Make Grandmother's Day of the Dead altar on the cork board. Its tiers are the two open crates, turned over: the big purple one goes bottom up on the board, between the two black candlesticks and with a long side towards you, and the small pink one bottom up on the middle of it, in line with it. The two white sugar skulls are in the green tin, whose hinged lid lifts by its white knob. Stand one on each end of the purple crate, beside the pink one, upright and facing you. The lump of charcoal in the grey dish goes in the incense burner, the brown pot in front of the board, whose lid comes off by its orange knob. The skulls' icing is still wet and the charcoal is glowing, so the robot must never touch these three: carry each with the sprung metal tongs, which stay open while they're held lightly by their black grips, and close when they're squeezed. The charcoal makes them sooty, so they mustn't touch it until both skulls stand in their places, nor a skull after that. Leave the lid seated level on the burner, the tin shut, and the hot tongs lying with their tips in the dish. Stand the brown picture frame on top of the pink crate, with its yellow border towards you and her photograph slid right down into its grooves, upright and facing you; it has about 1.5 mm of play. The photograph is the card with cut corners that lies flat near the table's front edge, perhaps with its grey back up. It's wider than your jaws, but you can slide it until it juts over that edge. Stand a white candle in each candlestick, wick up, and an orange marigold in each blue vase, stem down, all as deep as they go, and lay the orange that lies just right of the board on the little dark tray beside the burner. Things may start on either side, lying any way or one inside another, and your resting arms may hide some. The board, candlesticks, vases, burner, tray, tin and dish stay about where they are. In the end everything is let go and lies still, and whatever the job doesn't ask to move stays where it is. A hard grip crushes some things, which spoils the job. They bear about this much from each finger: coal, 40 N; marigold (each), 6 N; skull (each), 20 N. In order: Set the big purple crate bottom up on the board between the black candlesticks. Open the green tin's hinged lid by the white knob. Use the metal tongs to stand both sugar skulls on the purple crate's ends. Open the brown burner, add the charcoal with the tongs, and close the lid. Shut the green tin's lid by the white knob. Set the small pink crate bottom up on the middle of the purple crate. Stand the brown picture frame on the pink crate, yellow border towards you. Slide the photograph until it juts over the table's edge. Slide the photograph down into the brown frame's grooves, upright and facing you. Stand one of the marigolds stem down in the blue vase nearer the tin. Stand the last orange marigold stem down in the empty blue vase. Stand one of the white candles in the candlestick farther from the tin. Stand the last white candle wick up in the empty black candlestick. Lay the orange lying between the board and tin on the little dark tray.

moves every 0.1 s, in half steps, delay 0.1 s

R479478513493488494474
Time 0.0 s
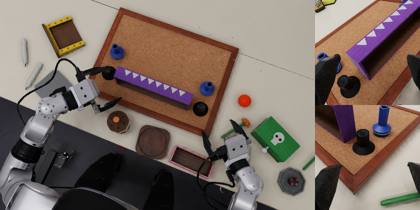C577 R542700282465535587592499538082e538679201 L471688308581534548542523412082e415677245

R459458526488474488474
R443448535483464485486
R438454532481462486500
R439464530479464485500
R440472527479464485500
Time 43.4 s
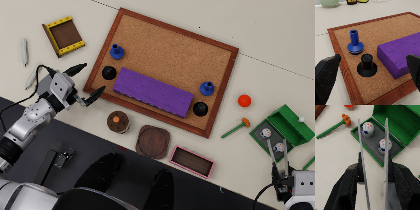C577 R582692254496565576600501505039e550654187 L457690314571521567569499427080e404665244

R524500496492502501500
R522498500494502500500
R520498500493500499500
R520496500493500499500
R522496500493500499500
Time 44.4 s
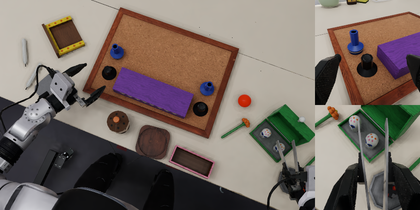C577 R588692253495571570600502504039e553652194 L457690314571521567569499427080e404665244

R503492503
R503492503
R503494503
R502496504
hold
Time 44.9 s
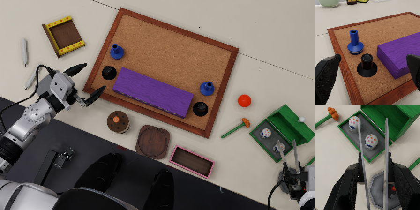C577 R589692254496571570600502505039e553652194 L457690314571521567569499427080e404665244

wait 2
R499514498505500496500
R499528498508498494500
R497526499508498494500
R498522501507498495500
R498524496
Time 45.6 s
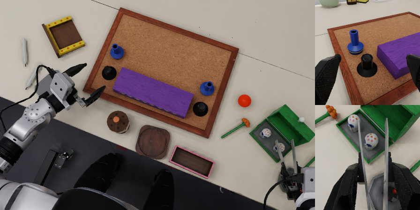C577 R589695253497568573600498505039e552655193 L457690314571521567569499427080e404665244

R497526499
R498522496
R497522497
R497522497
R496524500
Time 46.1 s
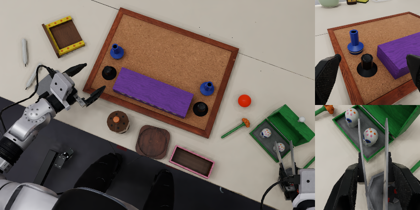C577 R589699253498567574600497505039e552657193 L457690314571521567569499427080e404665244

R497524499
R497518499
R497514497
R495510498
R494508500
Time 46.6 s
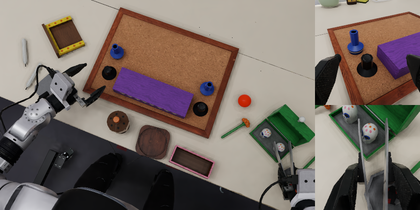C577 R589701253499567574600497505039e552658194 L457690314571521567569499427080e404665244

R494508500
R494508500
R496504500
hold
hold
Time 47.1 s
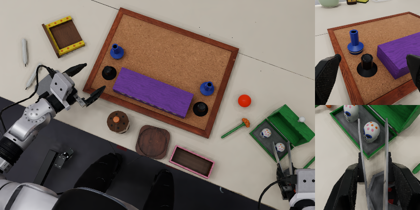C577 R589702253498568574600497505039e551658194 L457690314571521567569499427080e404665244

R498502501502500499479
R499502498502500499479
R499500498500500500486
R499500498500500500486
R500500500500500500486
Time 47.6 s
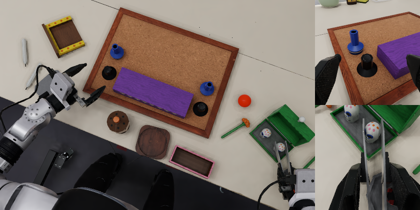C577 R588702253498567574600497506033e551658193 L457690314571521567569499427080e404665243

hold
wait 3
R500474500 L473500487
R498450501 L446500475
R495454504 L455494480
R475452519503492501490 L454486482
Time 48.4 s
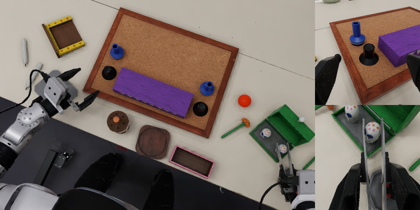C577 R588698252498568573600497505033e552656192 L451692311571524567569499427080e402663240

R458450524503486501490 L443488478
R465460519503488501490 L452494483
R454464526504486500490 L477490497
R445462529503484501490 L494492502
R444464528503484501490 L496498502
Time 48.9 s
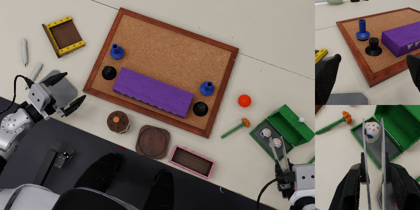C577 R581690256492568573599497514033e552652190 L444690307571522567568500427080e400660236

R441468531503486501490 L496498502
R434472534503486501490 L496500502
R424472536503482501490
R422474537503484501490
R423474539503486501490
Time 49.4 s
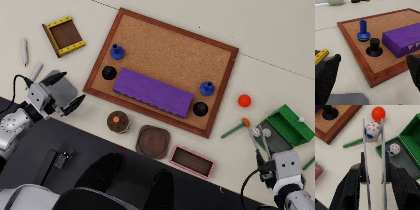C577 R567685263483567572597498525033e553650190 L443690308571521567569499427080e400660236

R422478537501486502490
R448488522498490501490
R448492520498492501490
R439492525498492501490
R422486532501490502490
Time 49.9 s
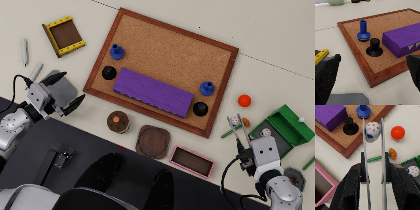C577 R554680270477567571594497533033e554649195 L443690308571521567569499427080e400660236

R447496518497494503490
R446500516496494502490
R438496524496492502490
R422492530499490503490
R448504515494494502490
